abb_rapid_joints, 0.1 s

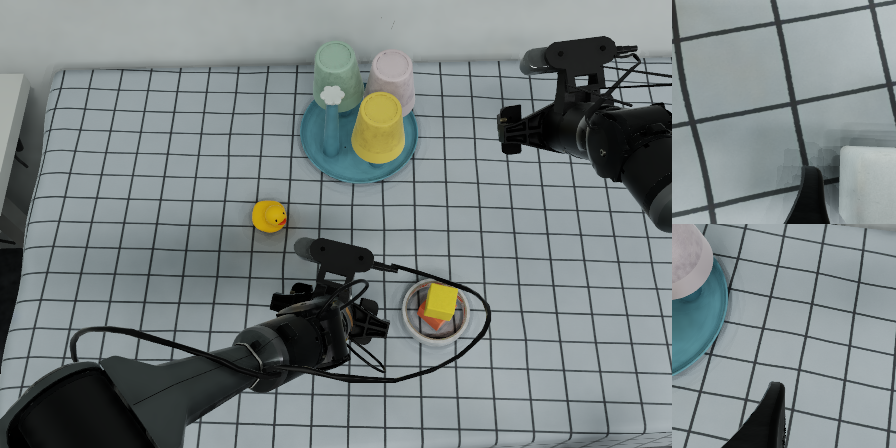R joints 7 97 -72 0 29 2, 457 -249 183, 64 6 -77, 9 -100 -1, 82. L joints -53 108 -57 37 26 -67, 280 11 31, 40 -14 -91, -32 -95 1, 58. Camera 34 29 845, 41 -3 -91, -7 -100 0
T_ROB_R: MoveAbsJ [7.2,97.1,-71.5,-0.4,28.5,2.1], vmax, fine, tool0;
T_ROB_R: g_MoveTo 82.5;
T_ROB_L: MoveAbsJ [-53.5,107.6,-57.4,36.8,25.5,-66.7], vmax, fine, tool0;
T_ROB_L: g_MoveTo 58.1;

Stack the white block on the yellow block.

T_ROB_R: g_MoveTo 82.7;
T_ROB_L: MoveAbsJ [-53.2,109.1,-58.0,37.7,24.9,-67.4], vmax, fine, tool0;
T_ROB_L: g_MoveTo 59.0;
